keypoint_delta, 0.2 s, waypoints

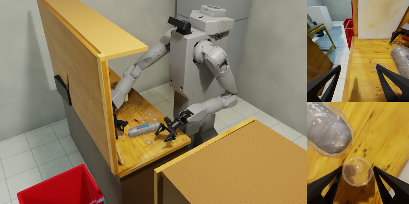R -240 1269 1448, 31 94 -15, -44 0 -90, 81. L 52 1188 1336, -77 38 -51, -55 0 84, 90. Camera 1292, 0 56 83, 100 0 0

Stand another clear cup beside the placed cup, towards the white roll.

R500472501504500502500499494 L500500500502500496498500504
